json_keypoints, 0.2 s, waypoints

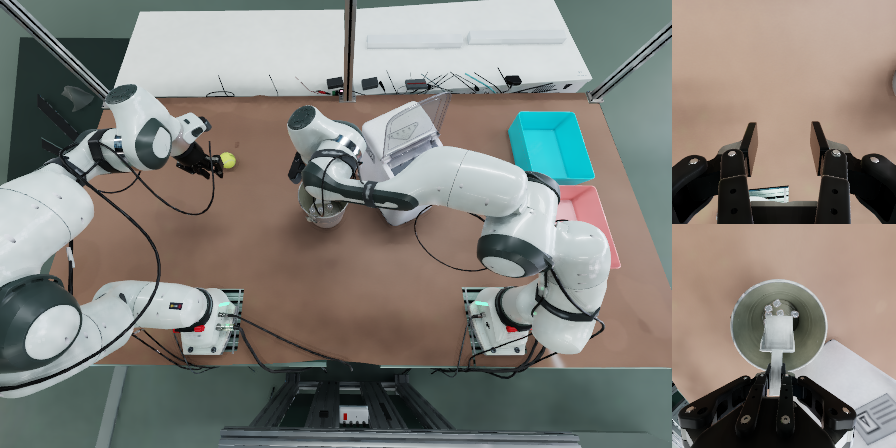R 366 52 236, -3 -19 -98, 96 -28 2, 19. L 413 457 273, 0 -12 -99, -1 -99 12, 45. Camera -31 43 1066, 32 1 -95, 0 -100 -1
{"right": {"points": [370.6, 74.5, 354.2, 348.0, 57.0, 236.1, 385.0, 46.2, 236.9]}, "left": {"points": [413.8, 472.2, 391.6, 413.0, 425.0, 276.6, 413.6, 489.5, 268.5]}}

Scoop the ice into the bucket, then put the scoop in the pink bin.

{"right": {"points": [368.3, 62.9, 424.8, 354.8, 47.7, 306.1, 374.5, 42.5, 306.2]}, "left": {"points": [413.8, 472.2, 391.7, 413.0, 425.4, 276.6, 413.5, 489.2, 268.6]}}
